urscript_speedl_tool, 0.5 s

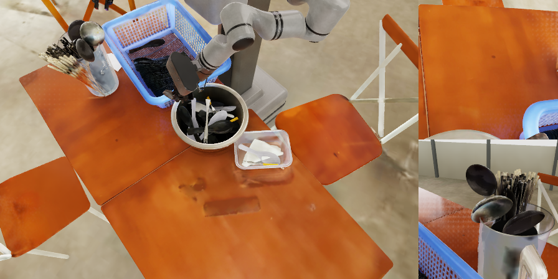R -396 702 905, -12 50 -86, -99 -1 14, 31. L -99 702 506, -48 87 11, -39 -33 86, 9. Camera 916, 0 89 45, 100 0 0

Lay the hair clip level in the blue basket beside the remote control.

speedl(in_tool([0.000, 0.000, 0.000, 0.00, 0.00, 0.00]), a=5) # right
rq_move(130) # right
speedl(in_tool([-0.032, 0.110, 0.030, -0.10, -0.10, 0.24]), a=5) # left
rq_move(255) # left
